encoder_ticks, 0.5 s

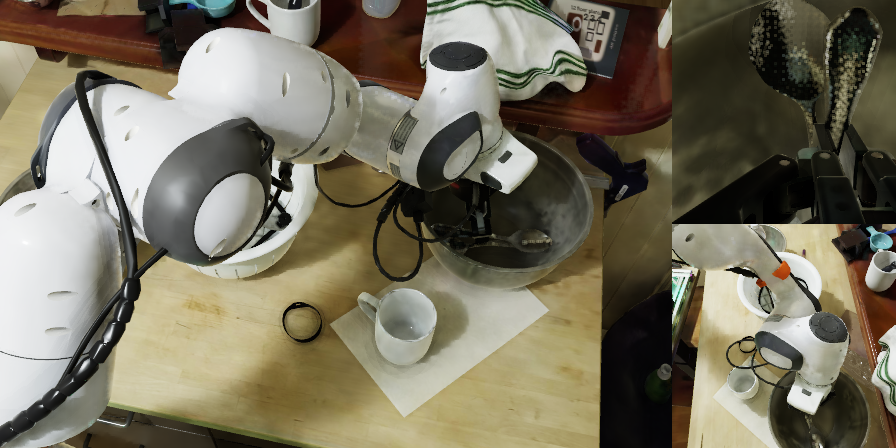R joints 1 34 -25 -105 0 142 48, 604 -289 59, -1 -24 -97, 93 36 -10, 11. Camera -53 -310 1025, 51 20 -84, 37 -93 0
2058,2436,1761,849,2046,3663,2595,11

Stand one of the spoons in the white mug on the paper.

2073,2323,1740,873,2020,3526,2586,0
